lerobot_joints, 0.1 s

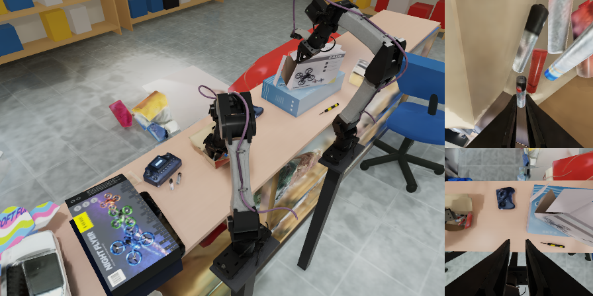R joints -13 75 91 -80 -7 -12, 275 -354 304, 47 2 -88, 0 -100 -2, 23. L joints -38 124 87 -53 -13 32, 338 89 19, 15 17 -98, -93 -31 -19, 12. Camera -289 714 857, 51 -55 -66, -73 -68 0
{"right_j1.pos": -13.4, "right_j2.pos": 74.7, "right_j3.pos": 91.3, "right_j4.pos": -79.6, "right_j5.pos": -7.0, "right_j6.pos": -11.7, "right_grip.pos": 26, "left_j1.pos": -38.5, "left_j2.pos": 124.0, "left_j3.pos": 87.3, "left_j4.pos": -52.8, "left_j5.pos": -12.6, "left_j6.pos": 32.3, "left_grip.pos": 14}

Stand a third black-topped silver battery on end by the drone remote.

{"right_j1.pos": -13.4, "right_j2.pos": 74.7, "right_j3.pos": 91.3, "right_j4.pos": -79.6, "right_j5.pos": -7.0, "right_j6.pos": -11.7, "right_grip.pos": 26, "left_j1.pos": -38.8, "left_j2.pos": 119.1, "left_j3.pos": 94.4, "left_j4.pos": -63.0, "left_j5.pos": -12.5, "left_j6.pos": 31.6, "left_grip.pos": 0}
